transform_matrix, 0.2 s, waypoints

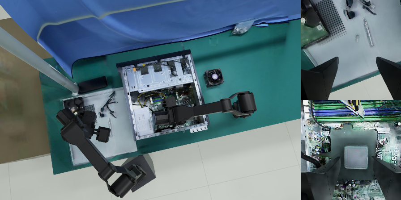R 180 14 31, 23 1 -97, -32 -94 -9, 48. L 283 372 145, 1 -4 -100, -69 -73 2, 60. Camera 134 168 1140, 13 -10 -99, -52 -85 1
right matrix: 0.918 -0.320 0.232 0.180 -0.331 -0.943 0.009 0.014 0.216 -0.085 -0.973 0.031; gripper: 0.048
left matrix: 0.728 -0.685 0.010 0.283 -0.684 -0.728 -0.043 0.372 0.037 0.024 -0.999 0.145; gripper: 0.060

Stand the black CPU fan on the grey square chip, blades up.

right matrix: 0.918 -0.320 0.233 0.180 -0.331 -0.943 0.011 0.015 0.216 -0.088 -0.972 0.031; gripper: 0.047
left matrix: 0.729 -0.685 0.011 0.283 -0.684 -0.729 -0.043 0.372 0.037 0.024 -0.999 0.145
